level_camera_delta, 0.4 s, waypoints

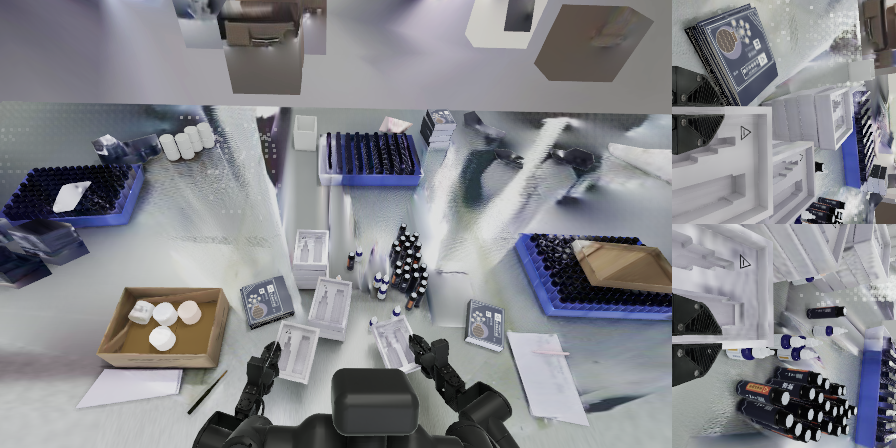R 316 1143 436, -26 53 81, 95 -1 31, 8. L -164 1101 387, 18 42 89, 98 2 -21, 9. Camera 1296, 3 77 64, 100 -3 0

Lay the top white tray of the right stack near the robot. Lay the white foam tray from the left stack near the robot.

R527580460494515500496 L566604482482493500495
